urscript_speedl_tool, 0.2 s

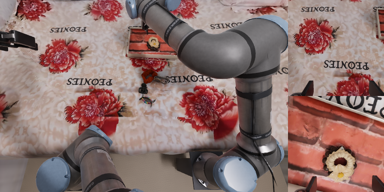R 61 647 700, 4 100 1, 96 -4 27, 87. L -375 344 308, -2 88 47, 100 1 3, 88. Camera 763, 0 92 39, 100 0 0

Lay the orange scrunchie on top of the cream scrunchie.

speedl(in_tool([0.002, -0.002, 0.004, 0.00, 0.00, 0.00]), a=5) # right
rq_move(1) # right
speedl(in_tool([0.000, 0.000, 0.000, 0.00, 0.00, 0.00]), a=5) # left
rq_move(0) # left
